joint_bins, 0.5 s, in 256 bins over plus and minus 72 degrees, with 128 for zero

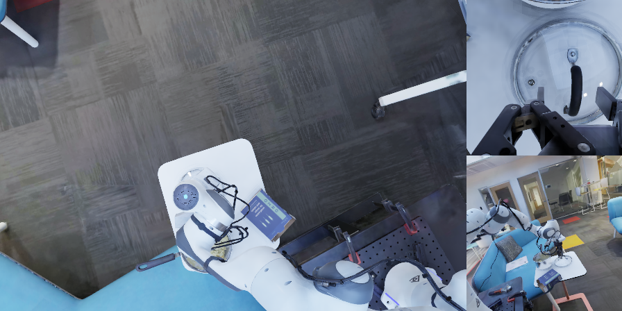R joints 57 69 -26 -75 35 134 49, 568 424 63, -2 -2 -100, 50 86 -3, 62. Camera 555 303 1391, 5 -3 -100, -49 -87 0

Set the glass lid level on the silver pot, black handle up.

127 128 129 128 127 129 128 0
